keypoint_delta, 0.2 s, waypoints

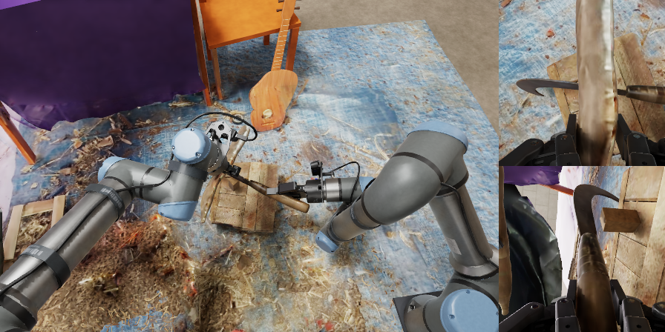R 71 959 447, -98 22 5, 22 97 13, 33. L -76 839 473, 15 92 35, 91 0 -41, 36. Camera 1135, 0 87 50, 100 0 0

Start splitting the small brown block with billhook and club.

R498492500510551500498486497 L500500500467500515533500485
